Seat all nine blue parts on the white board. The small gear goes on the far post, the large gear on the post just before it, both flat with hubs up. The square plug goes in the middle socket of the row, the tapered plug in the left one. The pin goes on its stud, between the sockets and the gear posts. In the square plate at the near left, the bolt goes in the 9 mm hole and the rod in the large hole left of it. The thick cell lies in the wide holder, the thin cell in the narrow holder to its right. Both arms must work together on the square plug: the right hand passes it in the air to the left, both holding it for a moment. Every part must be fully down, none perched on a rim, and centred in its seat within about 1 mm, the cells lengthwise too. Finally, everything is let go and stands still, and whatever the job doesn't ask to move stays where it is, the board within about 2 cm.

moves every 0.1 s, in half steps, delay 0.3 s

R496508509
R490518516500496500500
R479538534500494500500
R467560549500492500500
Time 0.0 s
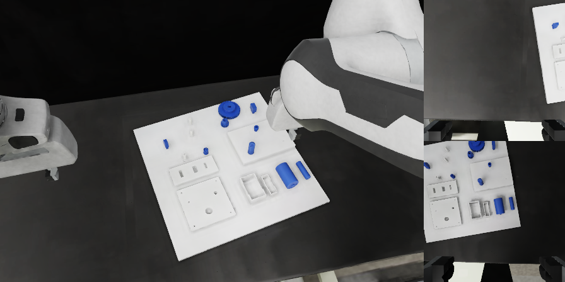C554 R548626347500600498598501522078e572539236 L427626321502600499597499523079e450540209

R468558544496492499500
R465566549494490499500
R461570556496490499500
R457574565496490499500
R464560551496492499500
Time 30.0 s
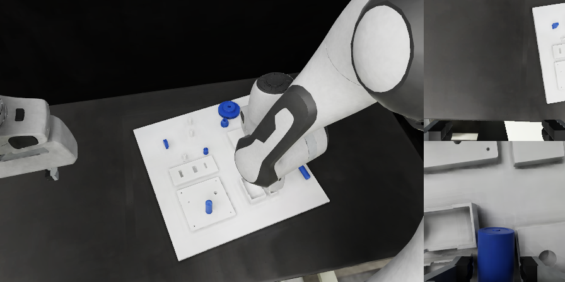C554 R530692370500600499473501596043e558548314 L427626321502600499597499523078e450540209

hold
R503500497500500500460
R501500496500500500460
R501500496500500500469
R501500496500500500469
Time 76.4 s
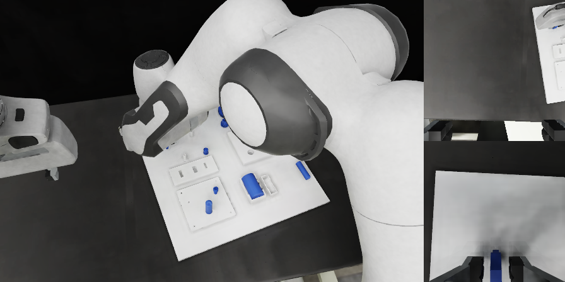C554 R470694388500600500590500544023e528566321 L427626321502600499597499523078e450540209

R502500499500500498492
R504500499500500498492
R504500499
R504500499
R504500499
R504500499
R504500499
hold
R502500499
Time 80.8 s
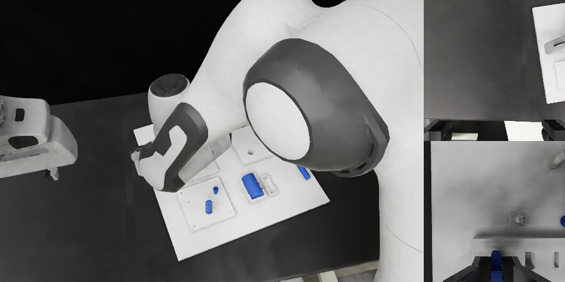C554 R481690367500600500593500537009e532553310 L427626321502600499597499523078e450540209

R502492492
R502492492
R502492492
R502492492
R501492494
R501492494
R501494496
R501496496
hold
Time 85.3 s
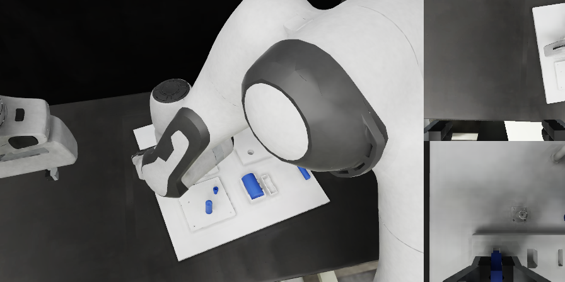C554 R481692366500600501593500538009e532554310 L427626321502600499597499523078e450540209

R502484499
R502484499
R502484499
R502484499
R503484497
R503484497
R503486497
R503490497
R503494495
R503494495
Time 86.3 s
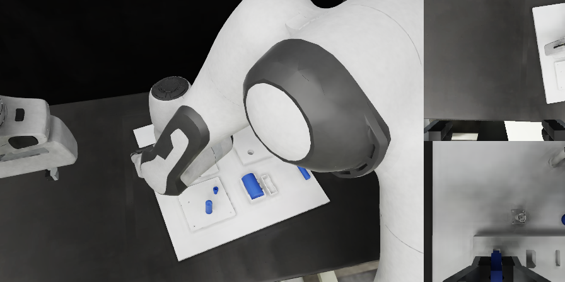C554 R481690366500600501593500538009e532553310 L427626321502600499597499523078e450540209

R503494495
R501494496
R501496496
R501496496
R501496496
R501496496
R501496496
R501496496
R501496496
R501498496
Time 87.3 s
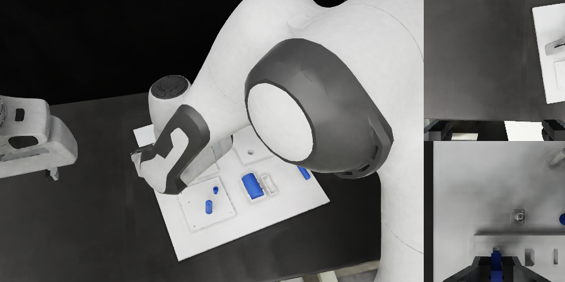C554 R481690366500600501593500538009e533553309 L427626321502600499597499523078e450540209

R501498496
R501500496
R501500496
R501500496
R501500496
R501500496
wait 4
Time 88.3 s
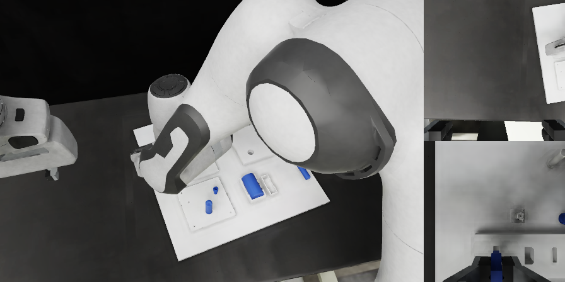C554 R481689366500600501593499538009e533552309 L427626321502600499597499523078e450540209

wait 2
R500506502
R500510502
R499514504
R497520503
R497524505
R494526507
R494526507
R494524509
R494520509
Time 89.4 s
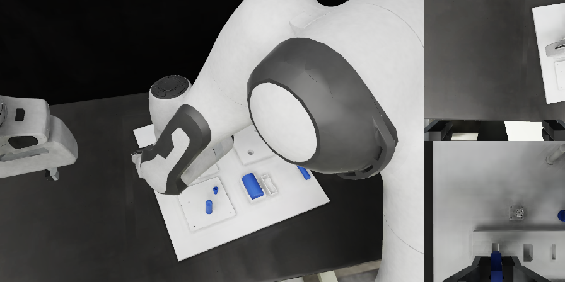C554 R482690365501600500593499538009e533552309 L427626321502600499597499523078e450540209

R494518507
R494518507
R494518507
R494518507
R494518507
R494518507
R494516507
R494512507
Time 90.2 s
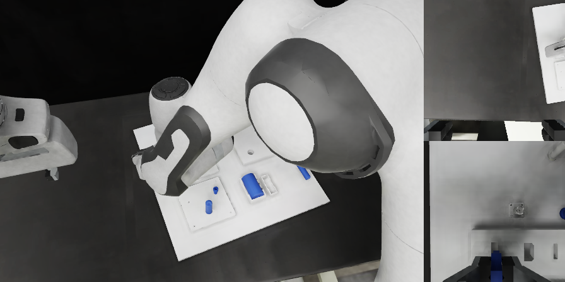C554 R482691365501600500593499538009e533553309 L427626321502600499597499523078e450540209

R496506507
R497506505
R497506505
R497506505
R497506505
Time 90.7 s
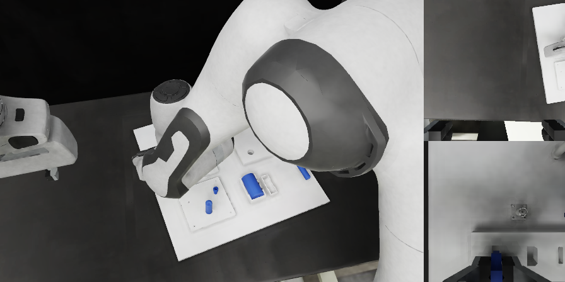C554 R482692365500600500593500538009e532554310 L427626321502600499597499523078e450540209

R497506505
R497506505
R499506504
R499506504
R500506502
hold
R502496500
R502490500
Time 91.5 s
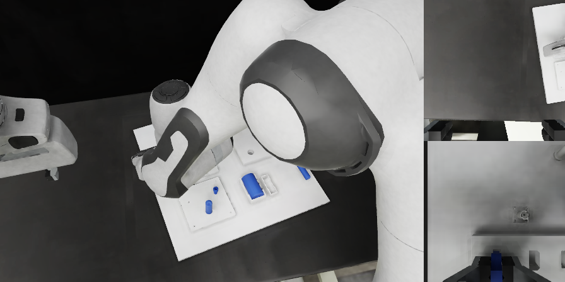C554 R481693365500600500593500538009e532554311 L427626321502600499597499523078e450540209

R502490500
R501492502
R501494504
R501494502
R501496502
hold
hold
hold
hold
hold
hold
hold
hold
hold
hold
hold
hold
hold
R499496496
R499494496
R499496496
R500498498
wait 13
R501498496
R501498496
R501498496
R502500499
hold
hold
hold
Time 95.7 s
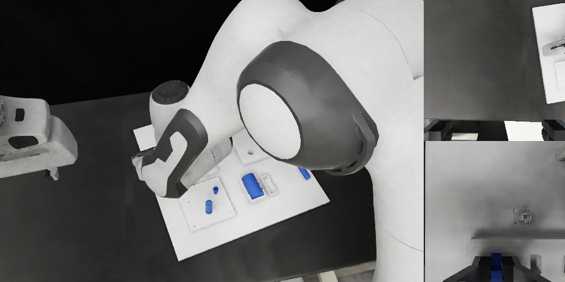C554 R481693366500600501592500538009e531555311 L427626321502600499597499523078e450540209

hold
hold
hold
hold
hold
hold
R500498498
R501498496
hold
R500500500
hold
hold
hold
hold
R498500501
R496498501
R498500501
R498500500
hold
hold
hold
hold
R498500501
R495500503
R498500501
R498500500
hold
hold
hold
hold
R498500501
R495500503
R497500503
R498500501
hold
hold
hold
hold
R495500503
R495500505
R495500503
R497500503
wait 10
R500504498
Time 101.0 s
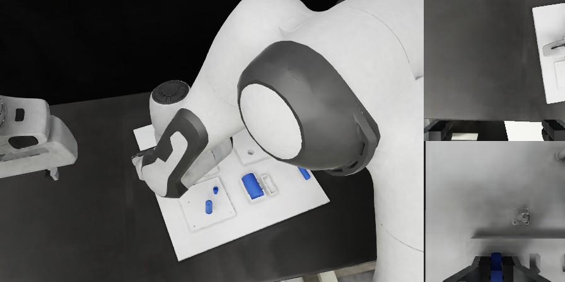C554 R481693366500600501593500538009e531555311 L427626321502600499597499523078e450540209

R500504498
R500504498
R500504498
R500504498
R500504498
R500504498
R500504498
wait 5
R500498500500500502514
R500498500500500502511
R500498500500500502510
hold
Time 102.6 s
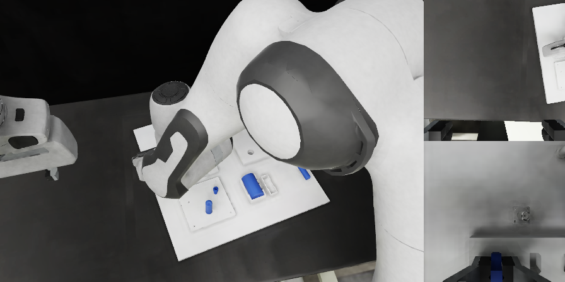C554 R482694366500600500593500538009e531555311 L427626321502600499597499523078e450540209

hold
hold
hold
R501498502502500500484
R501498502502500500484
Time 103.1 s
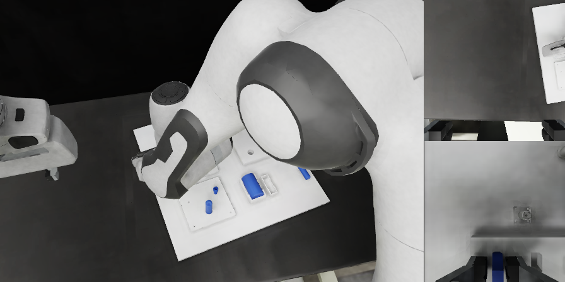C554 R481694365500600500593500538017e531555311 L427626321502600499597499523078e450540209

R502498500502498500492
R502498500502498500492
R502498500502498500492
R502498500
R500498500
R500498500
R500498500
R501496502
R501494502
R501496502
R500498500
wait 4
R501494502
R501492504
R501494502
R502496500
hold
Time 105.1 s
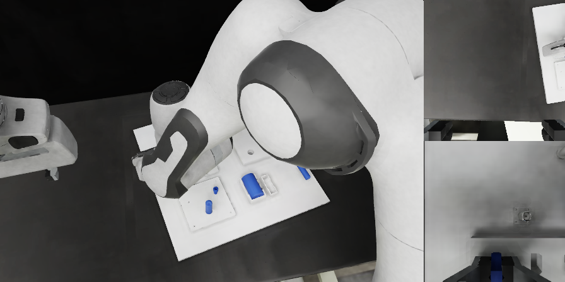C554 R481694366500600500593500538009e531555311 L427626321502600499597499523078e450540209

hold
hold
hold
hold
hold
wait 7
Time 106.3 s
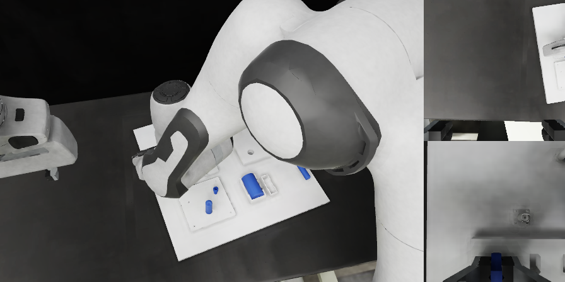C554 R481693366499600501592500538009e531555311 L427626321502600499597499523078e450540209

hold
R500502500
R500504500
R498504500
R498504500
R498504500
R498504500
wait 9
R498502501
R497500503
R498500501
R500502502
hold
hold
hold
hold
R500500502
R497500503
R498500501
R500502502
R500502502
R500500502
R500500502
hold
R498500501
R497500503
R498500501
hold
hold
hold
hold
hold
hold
R497500503
R498500501
R498500501
R500500500
hold
hold
hold
R498498501
R495498503
R498498501
R500500500
hold
hold
hold
hold
R498498501
R497498503
R498498501
R500498500
R500500500
hold
hold
hold
R500500500498500500514
R500498500498500500511
R500498500498500500510
hold
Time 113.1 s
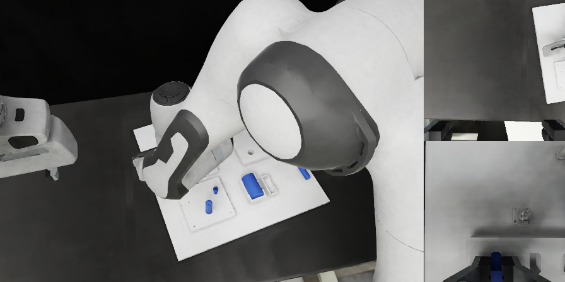C554 R481693366500600501592500538009e531555311 L427626321502600499597499523078e450540209

hold
hold
hold
R500484500
R500470500
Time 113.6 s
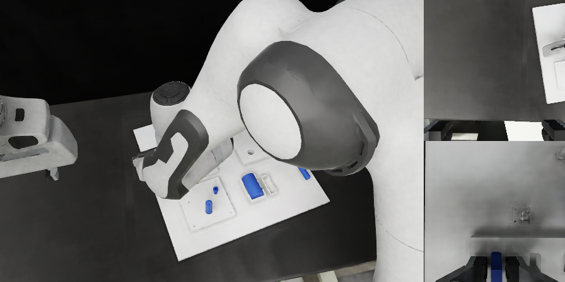C554 R481693366500600501592500538017e531555311 L427626321502600499597499523078e450540209

R507456506
R514444510
R536446530
R552454546
R556466549
R554480547
